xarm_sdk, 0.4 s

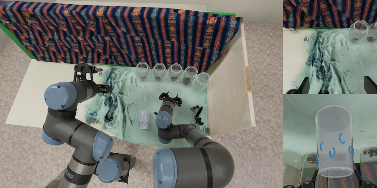R 484 -87 117, 72 -19 -67, 26 97 0, 58. L 371 283 433, 47 1 -88, 1 -100 0, 87. Camera 112 12 1097, 34 10 -93, 12 -99 -6
right.set_servo_cartesian([484.2, -86.9, 116.7, 179.9, 47.8, 165.1])
right.set_gripper_position(559)
left.set_servo_cartesian([371.3, 283.0, 433.2, -179.7, -28.3, 0.6])
left.set_gripper_position(849)

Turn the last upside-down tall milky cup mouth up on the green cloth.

right.set_servo_cartesian([484.3, -86.9, 111.7, 179.9, 47.8, 165.0])
right.set_gripper_position(555)
left.set_gripper_position(850)
